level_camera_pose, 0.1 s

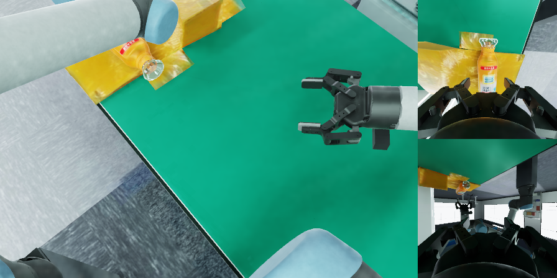R 174 585 339, -96 21 17, -17 0 -99, 85. L -205 693 634, -16 97 16, -71 0 -71, 85. Camera 841, 0 91 42, 100 0 0
R544646335404521517483500401085 L449673409484597516429500429085

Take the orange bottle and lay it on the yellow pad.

done
